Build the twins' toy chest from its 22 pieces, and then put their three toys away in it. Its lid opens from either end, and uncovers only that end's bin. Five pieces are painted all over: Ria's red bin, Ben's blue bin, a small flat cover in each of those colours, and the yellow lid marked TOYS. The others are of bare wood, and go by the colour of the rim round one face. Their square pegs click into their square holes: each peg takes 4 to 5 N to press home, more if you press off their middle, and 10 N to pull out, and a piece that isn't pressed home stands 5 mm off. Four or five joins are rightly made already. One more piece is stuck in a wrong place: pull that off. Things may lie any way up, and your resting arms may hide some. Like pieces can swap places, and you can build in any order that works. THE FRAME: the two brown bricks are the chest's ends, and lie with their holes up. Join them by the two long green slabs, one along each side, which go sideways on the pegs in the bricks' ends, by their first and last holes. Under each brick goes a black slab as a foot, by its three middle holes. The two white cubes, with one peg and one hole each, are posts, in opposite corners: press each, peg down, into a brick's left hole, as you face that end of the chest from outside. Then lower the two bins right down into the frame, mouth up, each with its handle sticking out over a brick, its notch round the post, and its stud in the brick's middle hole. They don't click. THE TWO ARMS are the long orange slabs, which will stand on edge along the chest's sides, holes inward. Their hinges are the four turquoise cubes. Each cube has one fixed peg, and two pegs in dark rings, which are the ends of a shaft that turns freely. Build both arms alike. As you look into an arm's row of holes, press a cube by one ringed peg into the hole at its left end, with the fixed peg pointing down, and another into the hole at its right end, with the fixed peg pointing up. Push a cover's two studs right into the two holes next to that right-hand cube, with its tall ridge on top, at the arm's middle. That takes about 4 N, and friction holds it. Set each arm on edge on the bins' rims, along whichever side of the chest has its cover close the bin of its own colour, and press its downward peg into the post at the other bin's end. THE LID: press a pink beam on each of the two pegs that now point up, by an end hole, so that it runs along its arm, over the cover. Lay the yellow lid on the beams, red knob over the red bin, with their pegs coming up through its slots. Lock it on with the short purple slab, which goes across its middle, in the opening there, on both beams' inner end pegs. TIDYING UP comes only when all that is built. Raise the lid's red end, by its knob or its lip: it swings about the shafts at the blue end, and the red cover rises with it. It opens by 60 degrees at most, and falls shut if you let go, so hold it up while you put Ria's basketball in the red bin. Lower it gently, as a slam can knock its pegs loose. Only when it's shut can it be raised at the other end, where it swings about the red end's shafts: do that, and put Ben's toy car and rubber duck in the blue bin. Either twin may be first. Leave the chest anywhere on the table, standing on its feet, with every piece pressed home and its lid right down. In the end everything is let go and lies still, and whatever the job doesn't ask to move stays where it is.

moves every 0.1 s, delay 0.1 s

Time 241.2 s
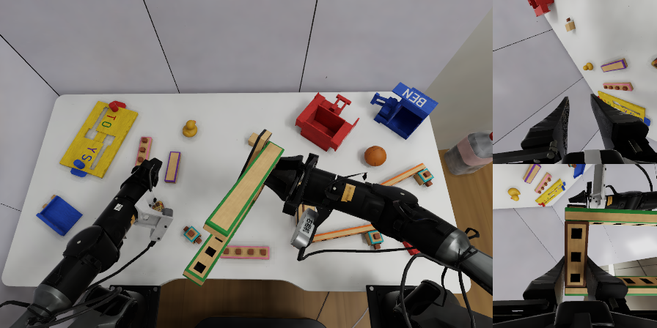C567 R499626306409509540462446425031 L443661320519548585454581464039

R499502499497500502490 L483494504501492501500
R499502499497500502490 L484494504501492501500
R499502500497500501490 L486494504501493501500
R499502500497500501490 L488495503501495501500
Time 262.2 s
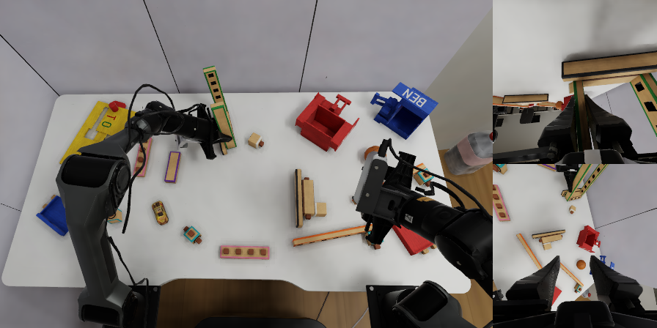C567 R553649304471576558530450581055 L480699358570570514480500598015

R503519487487497494500 L499497501
R502518488488497495500 L499498501
R502515491490498496500 L499498501
R502514491491497496500 L499497501
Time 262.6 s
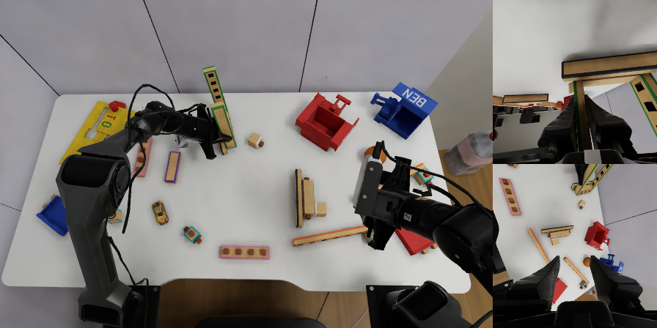C567 R553652301472582549527458586055 L480699358570570514480500598015

R502514490491497496500 L499497501
R502514489490496496500 L499498501
R502514490491497496500 L499497501
R501512492492497496500 L500497501
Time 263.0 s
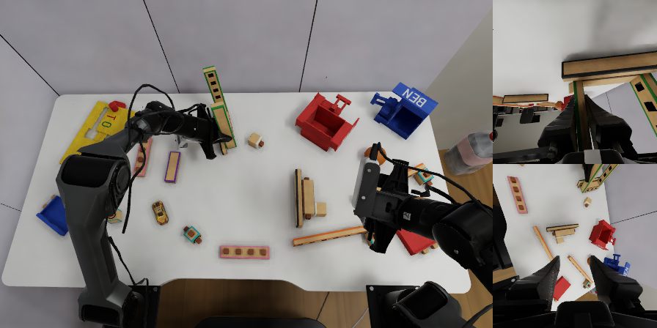C567 R553654299472586544525462589055 L480699358570570514480500598015

R501510495494498497500 L499497501
R502509496495498497500 L499497501
R502508496496499497500 L500497501
R502508496496499497500 L499497501
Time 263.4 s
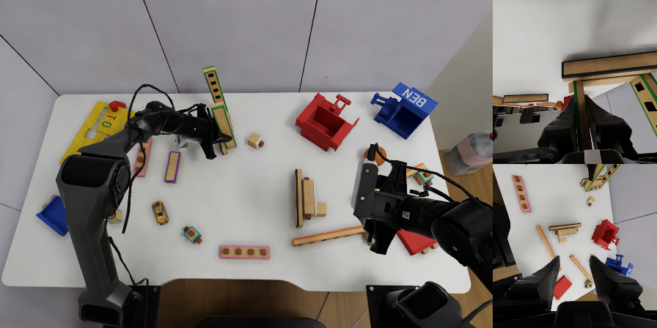C567 R553655298473587542523464590055 L480699358570570514480500598015

R502508496496499497500 L499497501
R502508496496499497500 L500497501
R502508496496499497500 L499497501
R502508496496499497500 L499498501
R502508496496499497500 L500497501
R502508496496499497500 L499497501
R502507497497499498500 L499497501
R501505498498499498500 L499497501
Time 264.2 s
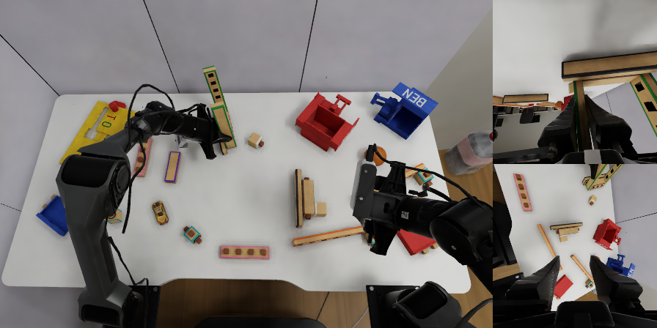C567 R553656298473588540523466591055 L480699358570570514480500598015

R501503499 L499497501
R501503499 L499497501
R501503499 L499498501
R501502499 L500498501
R501502499 L501498500
